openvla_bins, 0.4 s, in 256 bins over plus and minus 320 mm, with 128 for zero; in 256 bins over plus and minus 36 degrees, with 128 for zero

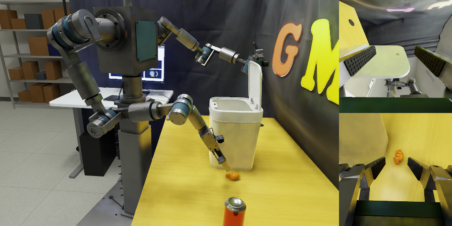R 239 218 990, 52 73 45, 11 46 -88, 59. L 421 -201 1059, -22 35 -91, -12 -94 -33, 93. Base. Camera 620, 0 -94 -34

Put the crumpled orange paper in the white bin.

127 131 127 128 134 131 165 128 128 128 128 128 128 254 128 128 128
